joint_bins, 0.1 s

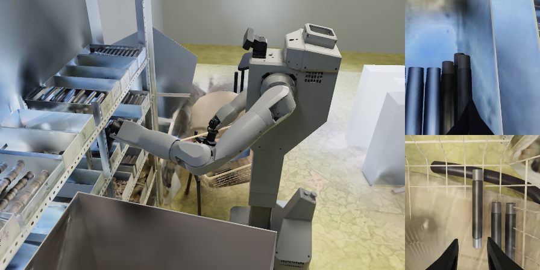R joints 3 -55 41 87 -36 -33 10, 380 -366 106, 25 18 -95, 57 -82 -1, 29. L joints 62 44 -63 -72 107 43 -27, 829 250 543, 60 -27 -75, -4 -95 31, 0. Camera 140 1575 1577, 11 -82 -56, -99 -14 0

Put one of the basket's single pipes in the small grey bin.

126 130 129 124 130 130 129 86 133 129 120 128 133 125 129 0
